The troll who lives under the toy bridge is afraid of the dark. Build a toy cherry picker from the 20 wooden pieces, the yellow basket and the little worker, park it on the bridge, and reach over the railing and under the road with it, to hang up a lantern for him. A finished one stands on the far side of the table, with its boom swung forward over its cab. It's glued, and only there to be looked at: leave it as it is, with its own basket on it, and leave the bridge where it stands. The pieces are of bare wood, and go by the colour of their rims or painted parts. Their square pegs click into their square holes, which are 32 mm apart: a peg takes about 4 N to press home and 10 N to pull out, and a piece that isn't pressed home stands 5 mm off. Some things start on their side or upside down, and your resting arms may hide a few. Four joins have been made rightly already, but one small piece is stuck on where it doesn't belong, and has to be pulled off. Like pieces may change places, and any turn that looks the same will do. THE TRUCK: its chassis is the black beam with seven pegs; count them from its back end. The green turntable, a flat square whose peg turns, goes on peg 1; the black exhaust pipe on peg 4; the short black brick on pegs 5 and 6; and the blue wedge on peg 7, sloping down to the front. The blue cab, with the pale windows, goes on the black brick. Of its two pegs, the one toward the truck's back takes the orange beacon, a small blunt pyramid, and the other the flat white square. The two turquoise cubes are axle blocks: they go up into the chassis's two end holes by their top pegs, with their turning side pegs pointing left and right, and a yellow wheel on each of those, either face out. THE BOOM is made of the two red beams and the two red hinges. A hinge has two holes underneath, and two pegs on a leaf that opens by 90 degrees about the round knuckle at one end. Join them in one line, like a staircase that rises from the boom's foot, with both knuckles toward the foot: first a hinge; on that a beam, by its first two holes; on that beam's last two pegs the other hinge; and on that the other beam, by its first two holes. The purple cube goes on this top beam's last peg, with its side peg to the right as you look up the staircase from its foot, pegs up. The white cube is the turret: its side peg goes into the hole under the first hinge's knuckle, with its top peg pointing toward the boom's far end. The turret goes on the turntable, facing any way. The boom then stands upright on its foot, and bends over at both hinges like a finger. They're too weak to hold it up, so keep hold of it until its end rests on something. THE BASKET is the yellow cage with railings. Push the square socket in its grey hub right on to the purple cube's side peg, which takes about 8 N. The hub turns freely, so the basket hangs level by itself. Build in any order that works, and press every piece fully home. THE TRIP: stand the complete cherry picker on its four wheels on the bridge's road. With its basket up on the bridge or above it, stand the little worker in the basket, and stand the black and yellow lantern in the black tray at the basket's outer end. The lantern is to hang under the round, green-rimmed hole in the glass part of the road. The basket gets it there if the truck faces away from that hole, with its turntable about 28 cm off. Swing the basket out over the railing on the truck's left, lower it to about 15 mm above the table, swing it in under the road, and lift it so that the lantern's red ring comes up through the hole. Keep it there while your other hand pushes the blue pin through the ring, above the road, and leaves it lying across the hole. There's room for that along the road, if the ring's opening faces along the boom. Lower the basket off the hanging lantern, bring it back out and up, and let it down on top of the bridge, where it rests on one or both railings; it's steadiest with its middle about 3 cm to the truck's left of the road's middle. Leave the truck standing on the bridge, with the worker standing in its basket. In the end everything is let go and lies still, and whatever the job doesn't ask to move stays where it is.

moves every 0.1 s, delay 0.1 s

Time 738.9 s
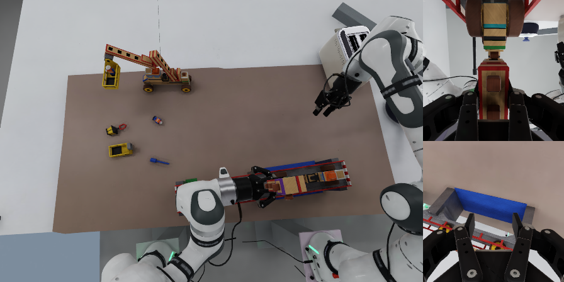C577 R611684319472581449593536506056e641628239 L563667252598515513487501599032e434598168

L501498501
L501498501
hold
hold
hold
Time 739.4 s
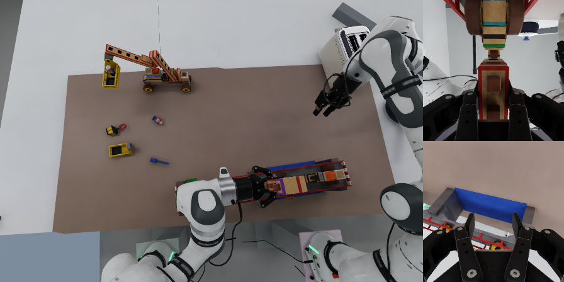C577 R611684319472581449593536506056e641628239 L563666252598515513487501599032e434598168

L500502501
L500503501
L500503501
L500502501
hold
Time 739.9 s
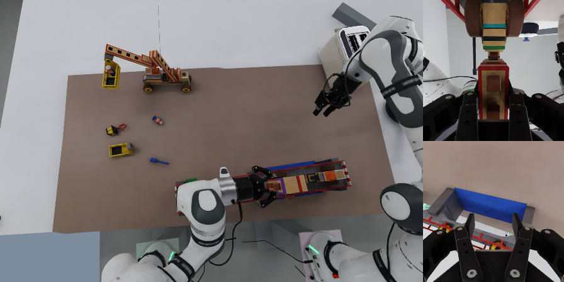C577 R611684319472581449593536506056e641628239 L563667252598516513487501599032e434598168

L499500500
L499500500
hold
L499501500
hold
L499502500
L499502499
L499502499
L499502499
L499502499
L498503499
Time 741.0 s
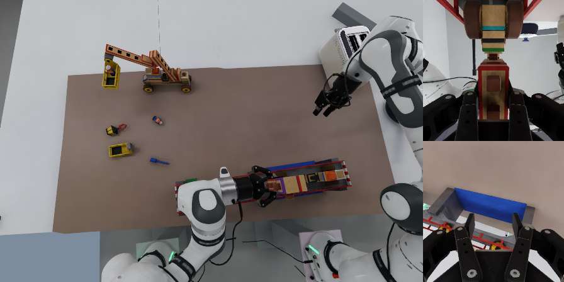C577 R611684319472581449593536506056e641628239 L563667252598516513486501599032e435598168

L498502499
L498502499
L498501499
L498500499
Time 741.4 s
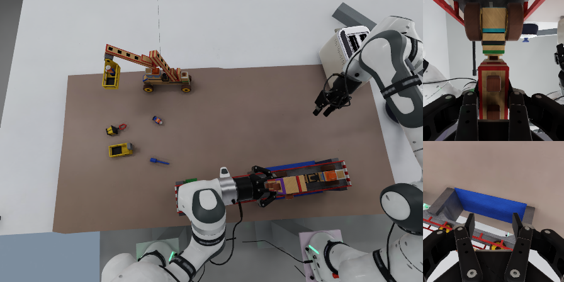C577 R611684319472581449593536506056e641628239 L563668252598516513487501599032e435598168

L498500499
L498500499
L498500499
L498500499
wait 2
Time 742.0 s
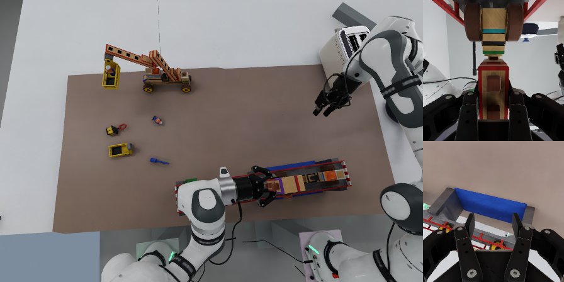C577 R611684319472581449593536506056e641628239 L563668252598515513487501599032e435598168

L499502499
L499504499
L499508499500500502490
L498512499
L498515499499499503490
